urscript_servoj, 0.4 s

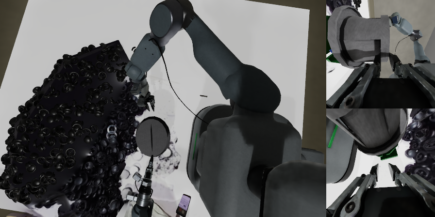R joints 26 49 -118 79 64 12 -49, 335 -182 201, -32 56 -77, 94 9 -32, 30. L joints 10 -34 87 -79 -111 23 70, 279 80 305, -5 -100 0, 0 0 100, 21. Camera 246 -89 1187, 2 -12 -99, -99 -16 0
servoj([0.4586, 0.8584, -2.0547, 1.3768, 1.1163, 0.2109, -0.8589]) # right
rq_move(181) # right
servoj([0.1704, -0.5848, 1.5116, -1.3845, -1.9430, 0.4096, 1.2192]) # left
rq_move(201) # left

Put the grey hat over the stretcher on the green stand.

rq_move(180) # right
servoj([0.1925, -0.6151, 1.5144, -1.3384, -1.9385, 0.3965, 1.2386]) # left
rq_move(255) # left
